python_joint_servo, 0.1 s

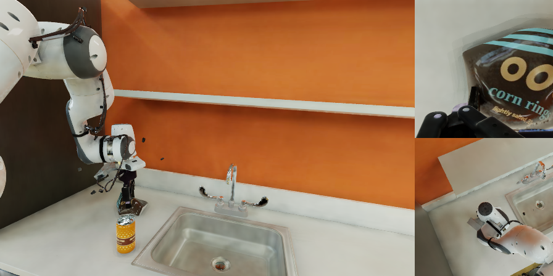R joints 16 44 -2 -103 -7 149 82, 641 156 34, 7 -6 -100, 89 45 4, 80. Camera -82 -369 493, 95 26 -18, 27 -96 6
arm.servo_j([0.285, 0.764, -0.038, -1.792, -0.122, 2.595, 1.429])
arm.gripper.move(0.080)

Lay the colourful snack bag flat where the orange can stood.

arm.servo_j([0.313, 0.678, -0.059, -1.924, -0.055, 2.582, 1.595])
